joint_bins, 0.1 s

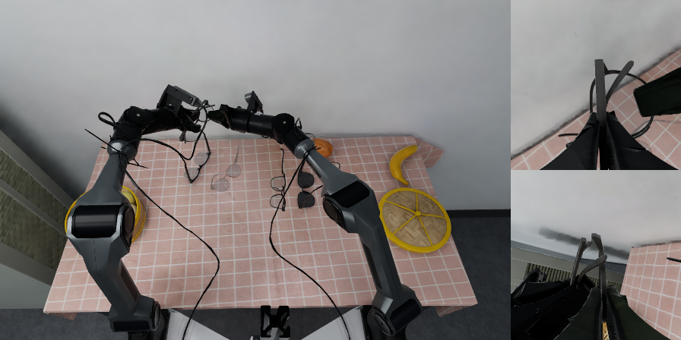R joints 30 135 -125 80 34 -18, 514 140 269, 42 89 -19, 27 -32 -91, 4. L joints 3 105 -93 -50 43 64, 514 192 274, 67 -49 -56, -60 -80 -2, 5. Camera -121 19 923, 56 0 -83, -1 -100 -1

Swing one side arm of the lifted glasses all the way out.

128 128 128 128 128 128 0 127 127 129 129 126 129 6
